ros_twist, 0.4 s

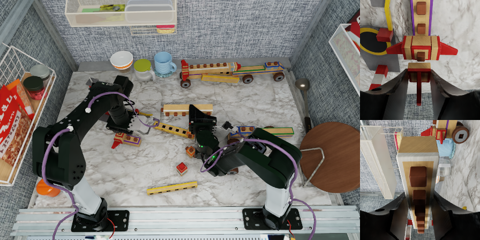R 377 -36 153, 100 -5 2, 2 -2 -100, 32. L 326 262 108, 4 0 -100, -97 25 -3, 31. Camera -117 3 859, 54 1 -84, -1 -100 -2

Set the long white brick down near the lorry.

right_twist: {linear: {x: 0.000, y: 0.000, z: 0.000}, angular: {x: 0.00, y: 0.00, z: 0.00}}
right_gripper: {position: 0.000}
left_twist: {linear: {x: 0.000, y: 0.000, z: -0.002}, angular: {x: 0.01, y: 0.01, z: 0.00}}
left_gripper: {position: 0.000}
